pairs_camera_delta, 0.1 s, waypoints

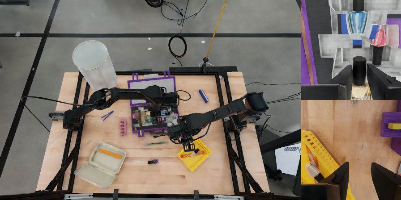R 181 194 968, 1 41 91, -12 -90 41, 24. L 24 74 1057, 0 42 91, 11 90 -41, 15. Camera 1055, -1 -41 -91

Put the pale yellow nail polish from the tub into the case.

R: position x=+0 y=+0 z=+0 rotation rx=+0.0 ry=-0.2 rz=-0.3 grip=-1 | L: position x=+0 y=+4 z=+8 rotation rx=+0.1 ry=+0.0 rz=-0.4 grip=-15
